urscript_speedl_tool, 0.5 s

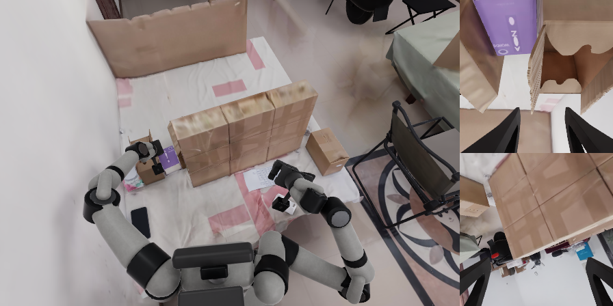R 173 751 410, -4 63 78, -91 -35 24, 89. L -387 991 647, -23 84 50, -91 1 -42, 40. Camera 1228, -2 84 54, 100 2 0

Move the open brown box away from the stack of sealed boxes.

speedl(in_tool([0.000, 0.000, 0.000, 0.00, 0.00, 0.00]), a=5) # right
rq_move(3) # right
speedl(in_tool([0.006, 0.000, 0.008, 0.00, 0.00, 0.01]), a=5) # left
rq_move(140) # left
